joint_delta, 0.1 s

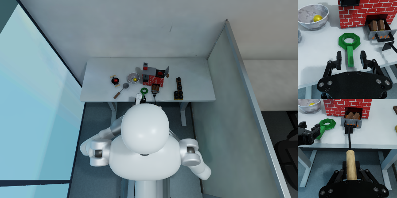R joints -11 25 -46 -128 29 27 -54, 376 -82 58, 90 6 -42, 8 -100 1, 18. L joints -20 29 58 -110 -46 20 50, 489 37 65, 92 -19 -34, -20 -98 -1, 37. Camera -129 -11 1228, 46 -1 -89, 0 -100 1

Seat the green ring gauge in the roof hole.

R502497499501500503499482 L499498499502500499499501
